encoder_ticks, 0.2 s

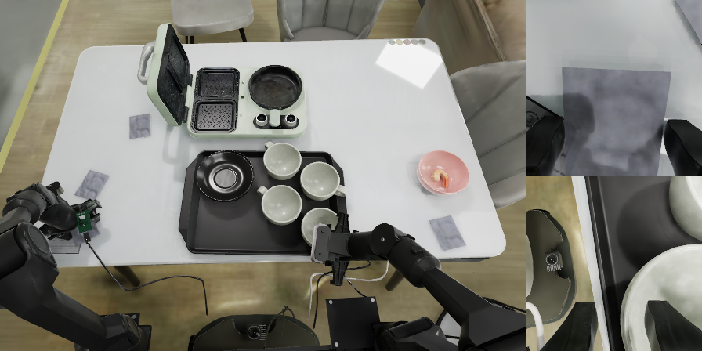R joints 17 75 -27 45 34 -100, 196 -141 70, 18 46 -87, 98 -17 11, 29. L joints 34 108 -58 -5 40 6, 278 476 12, 6 4 -100, 54 -84 0, 62. Camera 7 -13 856, 44 1 -90, -1 -100 -1
2237,2906,1740,2563,2432,910,29,2436,3282,1384,1993,2508,2112,62

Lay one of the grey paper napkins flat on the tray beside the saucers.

2215,2833,1667,2439,2552,1066,30,2436,3244,1363,2002,2572,2109,58
